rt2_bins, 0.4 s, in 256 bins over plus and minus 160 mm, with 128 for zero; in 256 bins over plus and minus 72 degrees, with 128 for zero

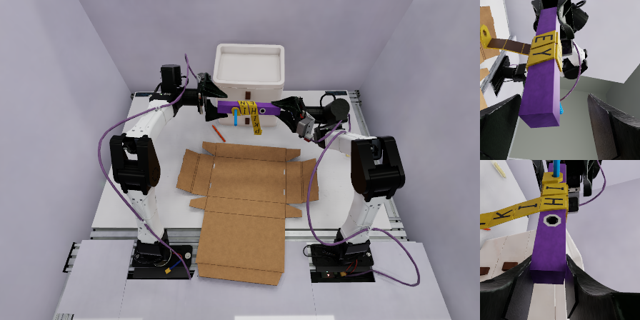R 429 -82 265, 0 100 6, 29 -5 95, 30. L 428 85 287, 0 -100 -6, 14 -6 99, 75. Camera -117 27 853, 51 1 -86, 0 -100 -2

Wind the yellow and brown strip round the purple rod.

0 127 129 130 130 202 135 255 129 130 125 131 50 122 19
